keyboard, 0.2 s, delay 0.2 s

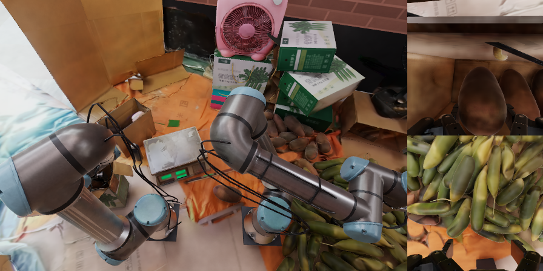R 560 826 195, 0 100 0, -12 0 -99, 84. L -507 1063 390, 14 99 1, -98 14 -14, 66. Camera 1211, 2 84 54, 100 -2 0

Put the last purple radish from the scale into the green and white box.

L> a1 f2 x41
